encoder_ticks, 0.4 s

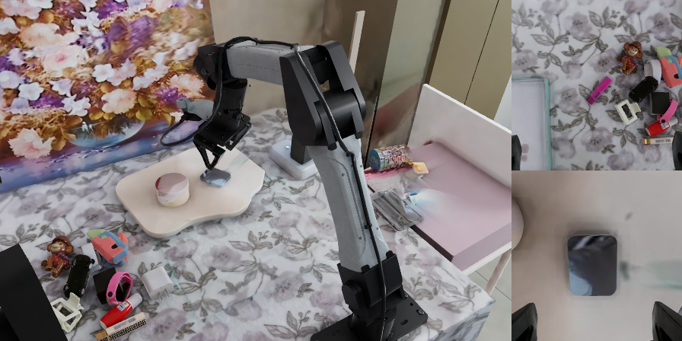R joints 5 122 104 -62 -6 -25, 450 -178 94, 17 11 -98, 51 -86 -1, 74. L joints 12 78 99 -83 5 11, 283 272 310, 47 0 -88, -1 -100 -1, 98. Camera -283 143 706, 67 -38 -64, -49 -87 0
2100,3431,3236,1338,1983,1760,74,2182,2937,3175,1102,2110,2177,98

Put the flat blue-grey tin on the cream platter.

2093,3403,3245,1320,1978,1759,75,2182,2937,3175,1102,2110,2177,98
